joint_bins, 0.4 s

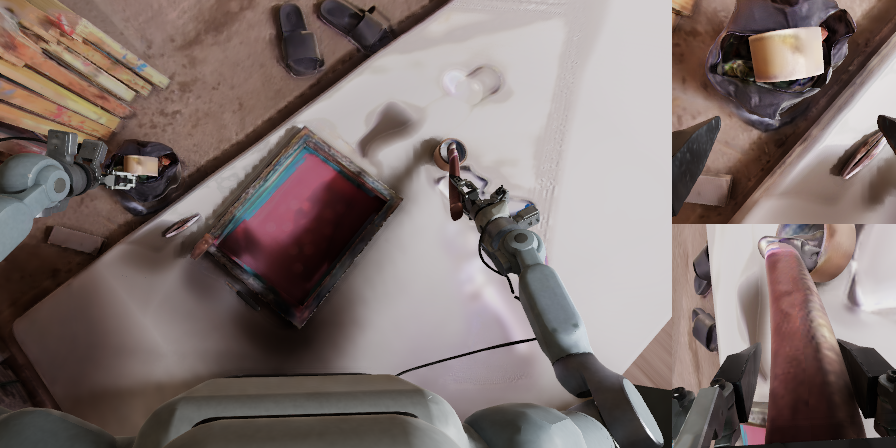R joints -64 41 8 74 119 -15 6, 523 -399 133, 74 23 -63, -52 -41 -75, 50. L joints 4 -20 61 -83 -90 35 -7, 509 440 195, 38 -5 -93, -14 -99 0, 95. Camera 146 3 1181, 24 -8 -97, -1 -100 8

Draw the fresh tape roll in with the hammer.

80 102 133 155 124 129 97 27 128 128 128 128 128 128 128 242
